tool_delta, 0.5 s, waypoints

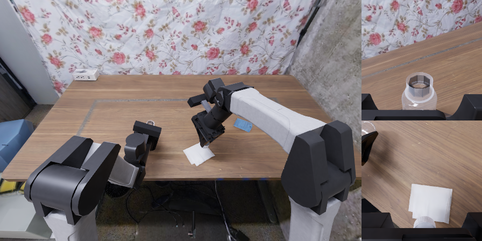R 101 524 378, -33 93 18, 80 18 58, 33. L -139 572 461, 7 15 99, 95 29 -11, 42. Camera 627, 1 73 69, 100 -1 0

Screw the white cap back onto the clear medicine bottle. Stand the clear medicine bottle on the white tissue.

R515499461521521486467 L532540454505502523458
